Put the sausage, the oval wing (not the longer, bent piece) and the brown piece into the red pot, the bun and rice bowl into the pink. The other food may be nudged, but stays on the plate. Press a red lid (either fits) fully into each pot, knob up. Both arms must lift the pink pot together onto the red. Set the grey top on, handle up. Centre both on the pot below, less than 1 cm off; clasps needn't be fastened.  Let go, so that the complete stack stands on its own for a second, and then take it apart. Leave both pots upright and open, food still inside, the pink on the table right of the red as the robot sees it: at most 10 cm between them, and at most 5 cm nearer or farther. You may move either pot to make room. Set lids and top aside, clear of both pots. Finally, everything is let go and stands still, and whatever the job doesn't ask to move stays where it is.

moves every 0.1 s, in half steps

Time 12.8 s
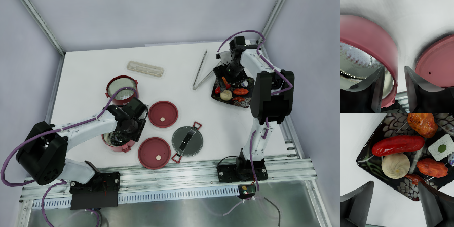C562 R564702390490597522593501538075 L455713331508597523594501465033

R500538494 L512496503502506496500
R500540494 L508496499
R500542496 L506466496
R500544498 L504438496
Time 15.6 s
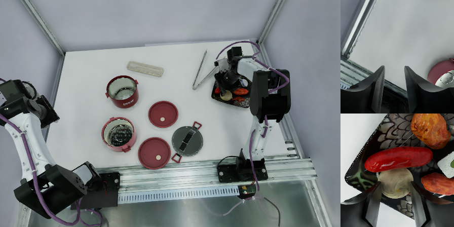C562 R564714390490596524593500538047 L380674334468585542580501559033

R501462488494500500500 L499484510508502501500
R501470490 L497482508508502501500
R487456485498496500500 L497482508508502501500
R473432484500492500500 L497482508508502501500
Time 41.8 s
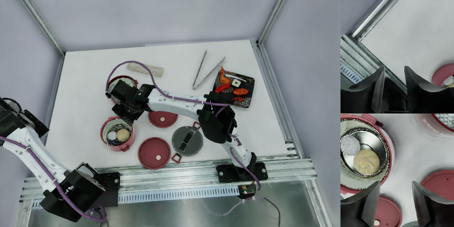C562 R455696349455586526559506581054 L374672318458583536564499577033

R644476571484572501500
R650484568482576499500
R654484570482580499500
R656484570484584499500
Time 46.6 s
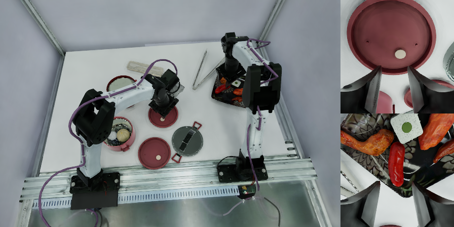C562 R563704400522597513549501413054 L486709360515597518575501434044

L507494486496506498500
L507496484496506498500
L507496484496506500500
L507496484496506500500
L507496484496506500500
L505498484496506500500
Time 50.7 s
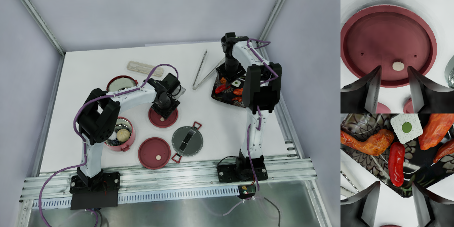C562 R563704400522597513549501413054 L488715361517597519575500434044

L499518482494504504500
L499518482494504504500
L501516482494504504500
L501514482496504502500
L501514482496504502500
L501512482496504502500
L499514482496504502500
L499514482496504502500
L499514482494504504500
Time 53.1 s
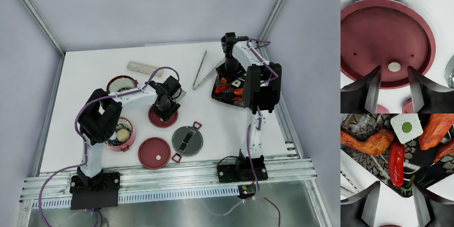C562 R563704400522597513549501413054 L488718358517597517574499433044

L496522500
L498518502
L498512502
L498508502500500500460
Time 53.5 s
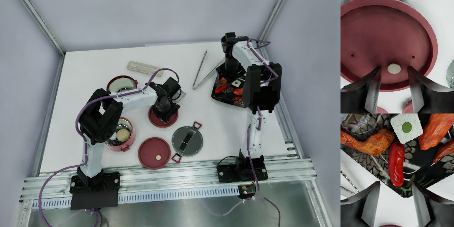C562 R563704400522597513549501413054 L488719358517597517574499433037

L498508502500500500460
L496508502500500502470
L496510502498500502481
L496508502498500502481
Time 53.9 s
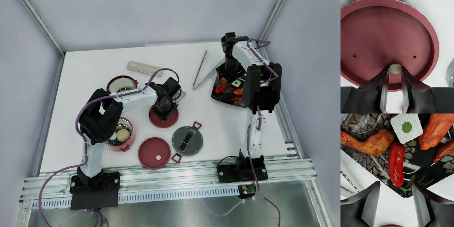C562 R563704400522597513549501413054 L488719358517597517574499433020

L496508502498500502481
L496498502
L496488502
L496466502
L496444502
L498446504
L498456504
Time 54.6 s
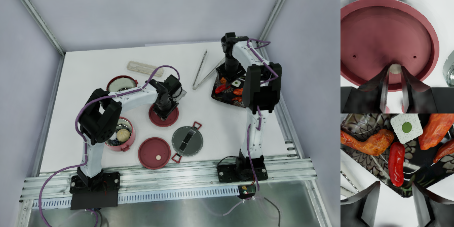C562 R563704400522597513549501413054 L488716358516597516574499433020

L490440499
L486414497
L457384487504496498490
L427364477506492494490
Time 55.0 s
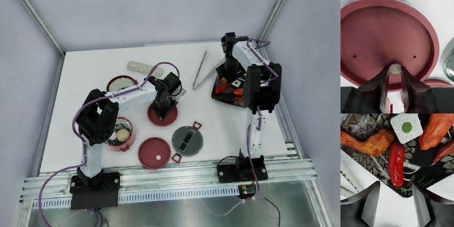C562 R563704400522597513549501413054 L486709356515598515574499433020

L392368459506488496490
L363388451502484498490
L349422442498480502490
L348444438496478504490
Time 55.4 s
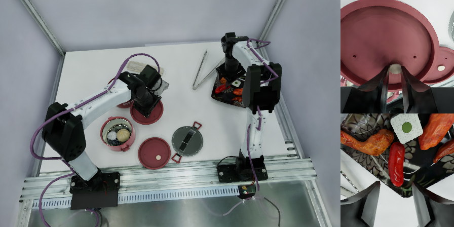C562 R563704400522597513549501413054 L468693350516597519580499440020

L350462434496474504490
L352468434498472504490
L354484434498466502490
L356500435498462502490
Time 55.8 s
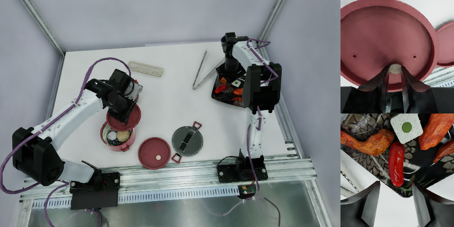C562 R563704400522597513549501413054 L445689341512597522589499454020

L381524446498466502490
L407542456498470502490
L450532475498484502490
L476516494502492500490
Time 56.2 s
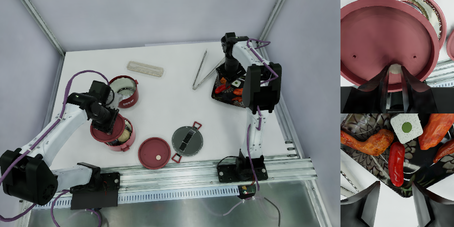C562 R563704400522597513549501413054 L432695332508598519595499469020

L493496510506500498490
L497492512506500498490
L495492508
L496492506
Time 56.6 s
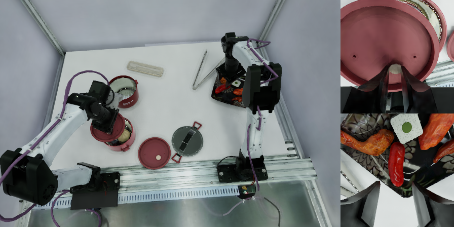C562 R563704400522597513549501413054 L432695333508598520595499468020

L496494506
L496494506
L496494506
L496494506
L496494506
L496494506
L496494506
L498494504
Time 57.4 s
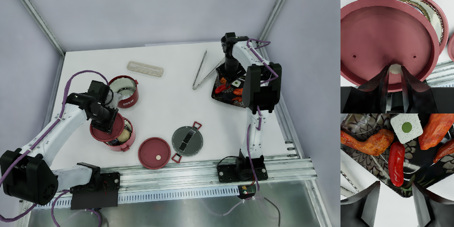C562 R563704400522597513549501413054 L431695333508598520595499469020

L500494504
L502494502
L502494502
L502494502
L502494502
L502494502
L502496502
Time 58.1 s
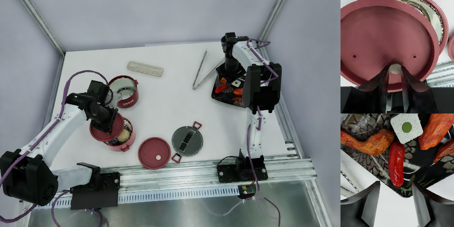C562 R563704400522597513549501413054 L431695333508597521595499469020

L502496502
L502496502
L502496502
L502496502
L506498500
L512498499
L514498499
L516498497
L518500495
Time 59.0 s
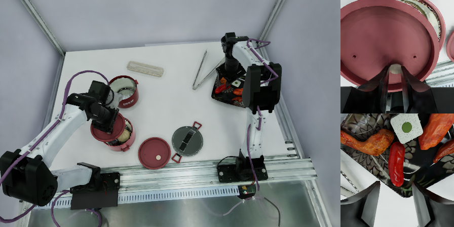C562 R563704400522597513549501413054 L432695333509597521595499468020

L516500497
L516500497
L516500497
L514500497
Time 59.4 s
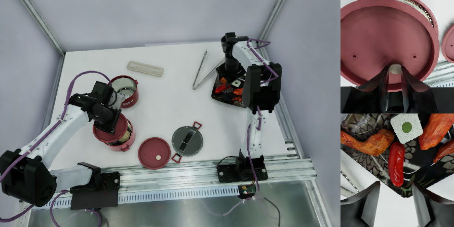C562 R563704400522597513549501413054 L435695332510597521594498467020

L514502497
L514502497502494502490
L512502499502496502490
L512502499502496504490
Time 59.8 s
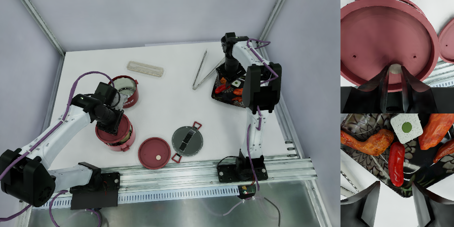C562 R563704400522597513549501413054 L437695331511597521594497467020

L512504499502494504490
L512504499502494504490
L506504500502494504490
L500504502502494504490
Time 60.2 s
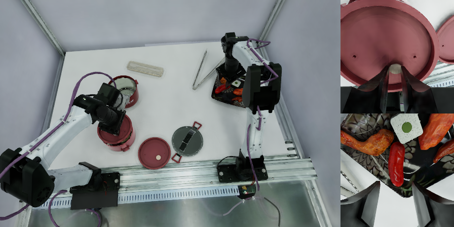C562 R563704400522597513549501413054 L439695331511597521594497467020

L498510502502496504490
L496516502502496504490
L496518502502496506490
L494524498500496506490
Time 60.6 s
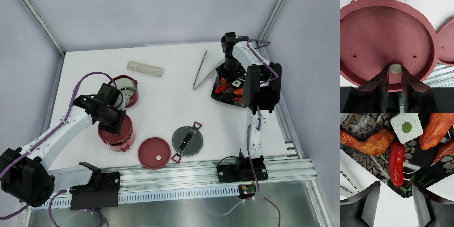C562 R563704400522597513549501413054 L440695332511597522595496468020

L494526498500496506490
L494526496500496506490
L494526498500496506490
L494528498500498506490
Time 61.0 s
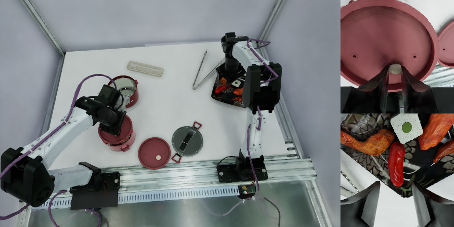C562 R563704400522597513549501413054 L440697332511597522595497468020

L496526498500498506490
L494528496498498506490
L494528498498498506490
L494528496498498506490
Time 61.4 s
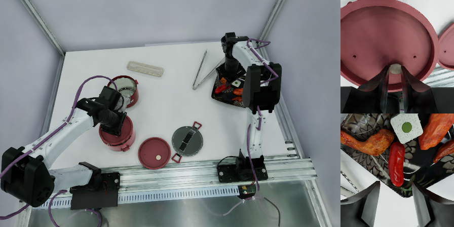C562 R563704400522597513549501413054 L440699332511597523595497468020

L494524496498498506490
L494520496498498506490
L494516496498498506490
L494516496497498508490
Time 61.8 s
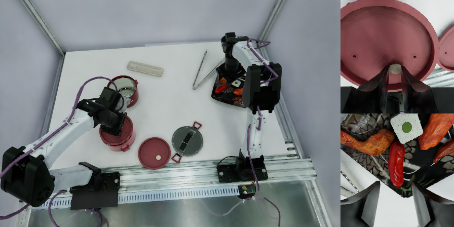C562 R563704400522597513549501413054 L440700332511597523595497468020

L494514494496498506490
L494512496498498506490
L494512496498496506490
L494510496498496506490
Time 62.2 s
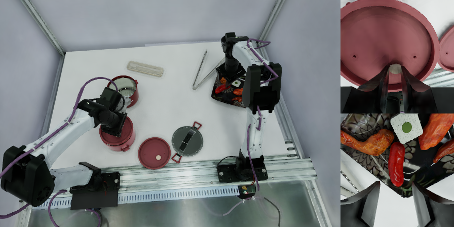C562 R563704400522597513549501413054 L440701332511597523595497468020

L494510496498496506490
L494510496
L496510494
L496510494
L496510494
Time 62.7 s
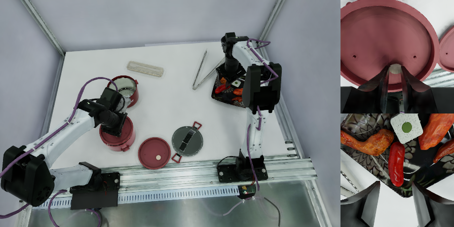C562 R563704400522597513549501413054 L440701332510597523595498468020

L494510496
L494510496
L494510496
L496508496
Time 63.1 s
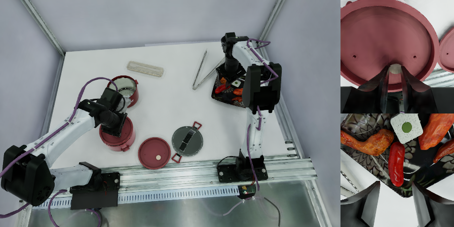C562 R563704400522597513549501413054 L439701331509597523595498469020

L496508496
L496508496
L496508496
L496508496
L496506496
L496506498
L496506498
L498506498
L498504498
L498504498
L496506496
L494508496
L494514496
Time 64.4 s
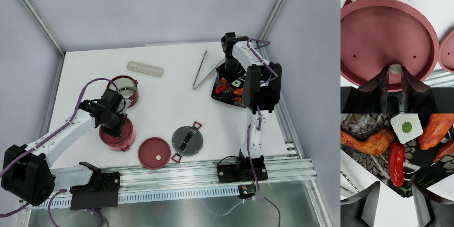C562 R563704400522597513549501413054 L439702331509597522595499469020

L496516498
L496516500
L498516500
L498520500
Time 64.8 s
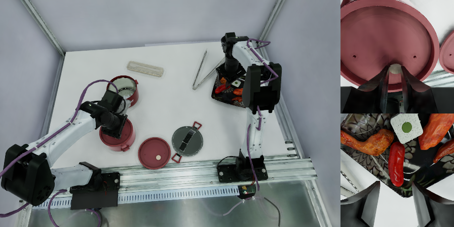C562 R563704400522597513549501413054 L439704331508597522595499469020

L498520500
L498518500
L498518500
L498524500
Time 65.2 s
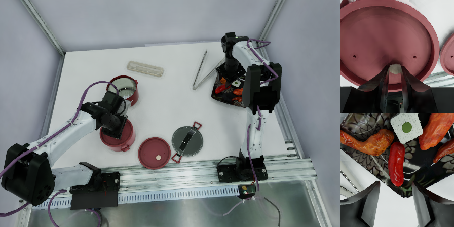C562 R563704400522597513549501413054 L439705331508597523595499469020

L500500500
L500500500500500500490
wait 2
L500500500500500500515
L500500500500500500515
L500500500500500500514
hold
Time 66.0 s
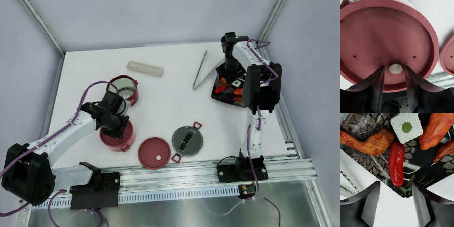C562 R563704400522597513549501413054 L439705331508597523595499469034

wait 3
L500470500
L500438500
L490412531500492500500
L480398561500486500500
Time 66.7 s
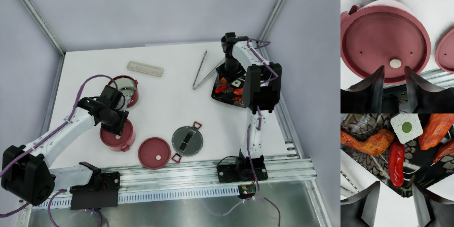C562 R563704400522597513549501413054 L440699333509597524595499469034

L464422594496482502500
L451452611490482503500
L448474619488488503500
L450478623492494501500
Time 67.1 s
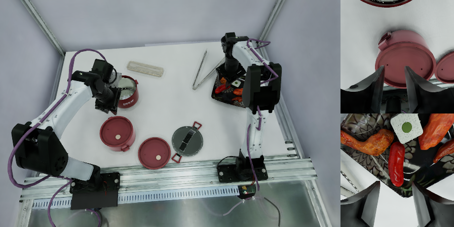C562 R563704400522597513549501413054 L433688355504597526599500483034

L456478629
L457480632496504498500
L457488634496508498500
L455496631494510498500
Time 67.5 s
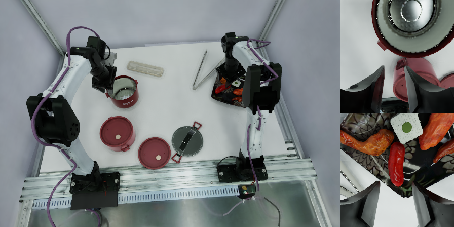C562 R563704400522597513549501413054 L426686380503596527599501485034

L461508608494510498500
L466518584492508497500
L480516537492508497500
L489506509492508495500
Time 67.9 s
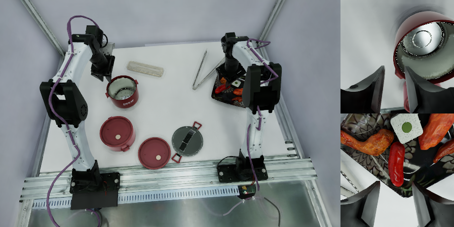C562 R563704400522597513549501413054 L422689395503596526599501483034

L495498490494506496500
L497490492496504496500
L496492494
L496492494
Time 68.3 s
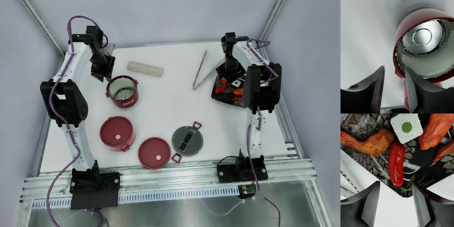C562 R563704400522597513549501413054 L422689394504597525598501482034

L496492496
L496492496
L496492496
L496492496
L496492496
L496494496
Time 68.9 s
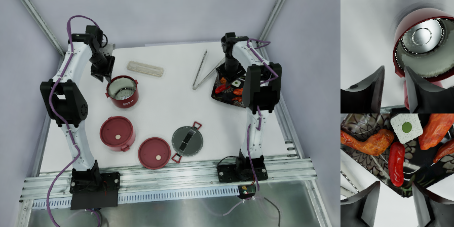C562 R563704400522597513549501413054 L422689394504597525598500482034

L496496496
L496496498
L496496498
L496496498
L496496498
L496496498
L496496498
L498496498
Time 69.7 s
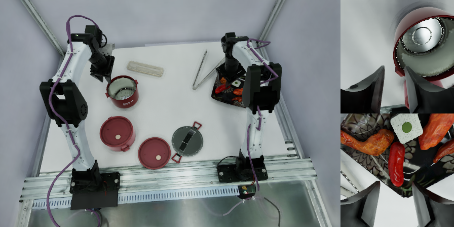C562 R563704400522597513549501413054 L422688394505597524598500482034

hold
hold
hold
hold
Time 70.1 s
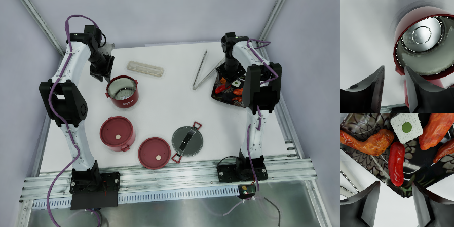C562 R563704400522597513549501413054 L421688394505597524598499481034

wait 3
L498522502
L496544504
L496560504
L496566506
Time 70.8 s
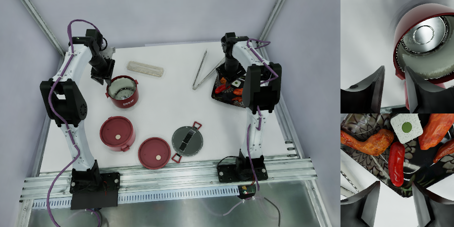C562 R563704400522597513549501413054 L421694392506598521598498481034

L499552512
L501544514508500501500
L501536514508500501500
L501534512506500500500
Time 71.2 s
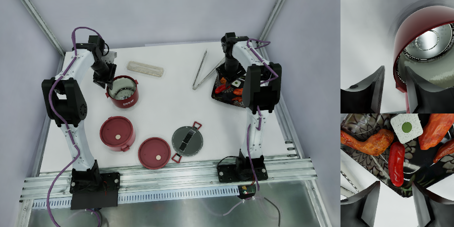C562 R563704400522597513549501413054 L421700392506597522598498481034

L501522512506500500500
L501514510
L500512506
L500512502
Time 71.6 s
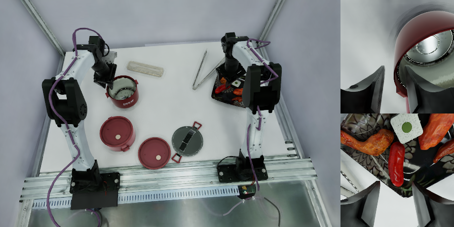C562 R563704400522597513549501413054 L421701394506597524598499481034

L500512500502500500466
L500512498500500500466
L500512498500500500479
L498510498500500500492
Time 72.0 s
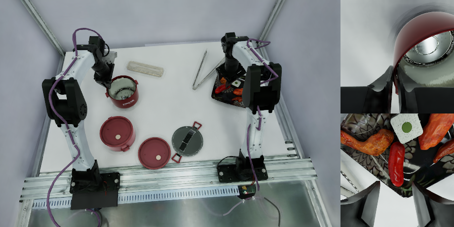C562 R563704400522597513549501413054 L421701394506597524598498481008

L498510498500500500492
L498510498500500500492
L498488500
L498466500
L498468498
L500470500
L510452497502502500493
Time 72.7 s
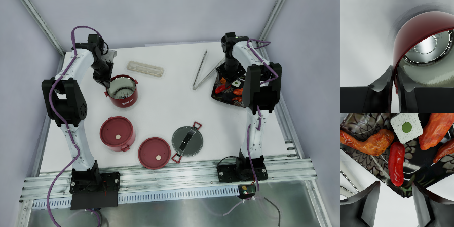C562 R563704400522597513549501413054 L421699394506597523598498481008

L523428491502504500493
L559424482504514500493
L592436466504524500493
L626458446500532500493
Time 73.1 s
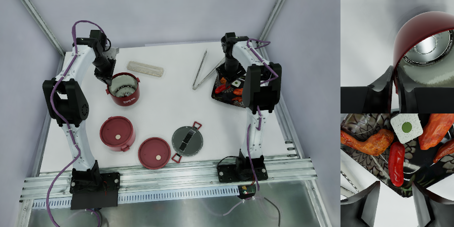C562 R563704400522597513549501413054 L427694392507597522597498475008

L638458437502538500493
L632458438506536498493
L624460444508536499493
L620470448510534497493
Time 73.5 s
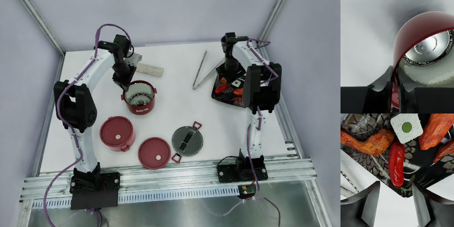C562 R563704400522597513549501413054 L448693383511598517590498456008

L622478450510536497493
L613492455510532497493
L605498463510530495493
L569506480512518493493
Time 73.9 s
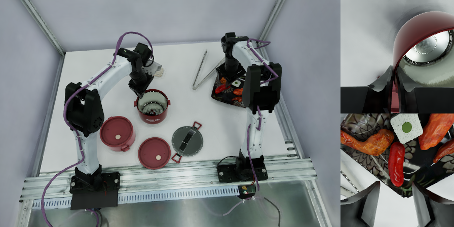C562 R563704400522597513549501413054 L464697376513598514581498441008

L540514495512510493493
L520512503510504493493
L515504509512502493493
L515504509510500495493
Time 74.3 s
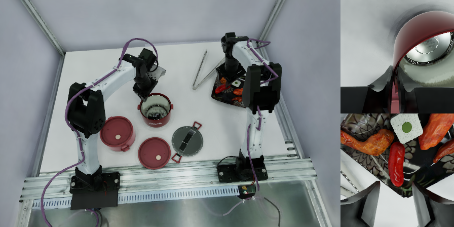C562 R563704400522597513549501413054 L467701375514598515579498438008

L514510505510500495493
L512516505508500497493
L510522505508500497493
L510522505506500496493
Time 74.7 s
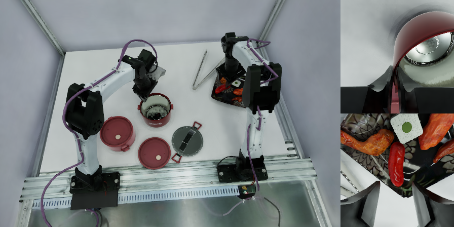C562 R563704400522597513549501413054 L467701375516597517579498438008

L510522505
L510522505
L512522505
L512522505
L512522505
L510522505
L510522505
R502508502 L512522505502500500527
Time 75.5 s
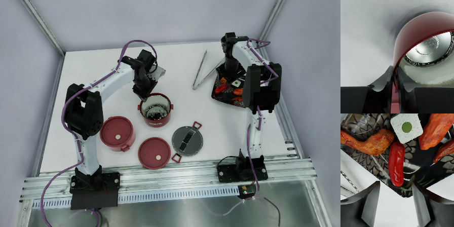C562 R563704400522597513549501413054 L467701375516597518579498438009

R504516502500498500500 L512522505502500500527
R506524500 L512522505502500500523
R506532500 L506516500
R506540502 L506512498
